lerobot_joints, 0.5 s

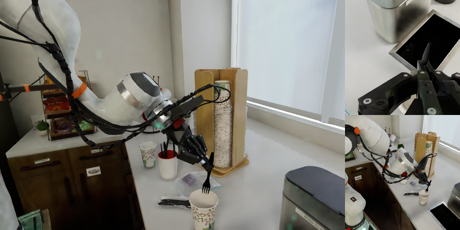R joints 6 -7 -19 -142 -76 143 -65, 508 -206 228, 30 -66 -69, -91 -40 -1, 4. Camera 154 -568 527, 54 80 -28, 82 -57 -6
{"j1.pos": 6.1, "j2.pos": -6.5, "j3.pos": -19.0, "j4.pos": -142.1, "j5.pos": -76.3, "j6.pos": 142.5, "j7.pos": -65.5, "grip.pos": 5}

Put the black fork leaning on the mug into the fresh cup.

{"j1.pos": 6.6, "j2.pos": -7.9, "j3.pos": -19.1, "j4.pos": -143.3, "j5.pos": -76.0, "j6.pos": 143.3, "j7.pos": -65.2, "grip.pos": 0}
